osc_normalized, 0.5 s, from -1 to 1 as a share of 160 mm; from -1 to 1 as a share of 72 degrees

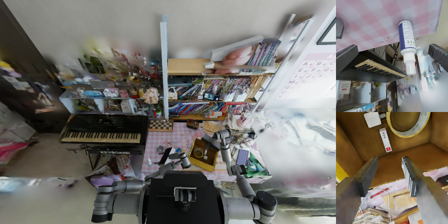R 484 -268 151, 26 -4 -96, 61 78 13, 30. L 386 176 103, 23 66 -72, -93 37 4, 87. Camera -112 44 1203, 70 4 -72, 4 -100 -2

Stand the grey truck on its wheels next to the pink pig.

[0.000, 0.000, 0.000, 0.000, 0.000, 0.000, 0.33, 0.123, -0.026, 0.049, -0.052, 0.018, -0.045, -0.90]
